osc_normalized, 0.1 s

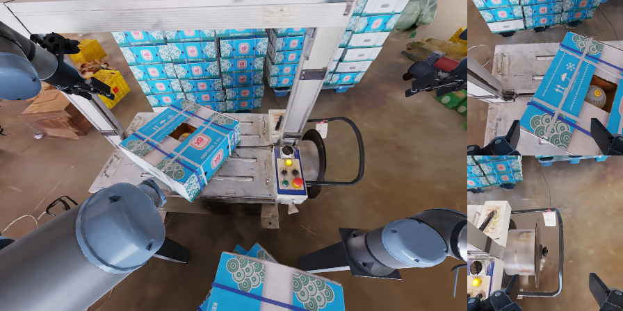R 375 -531 441, 50 1 -86, 2 -100 0, 88. L 373 521 423, 48 -3 -88, -3 -100 2, 88. Camera -115 3 757, 59 7 -80, 7 -100 -4

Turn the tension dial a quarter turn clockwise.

[0.042, 0.105, -0.090, 0.024, 0.031, 0.000, -1.00, 0.000, 0.000, 0.000, 0.000, 0.000, 0.000, -1.00]
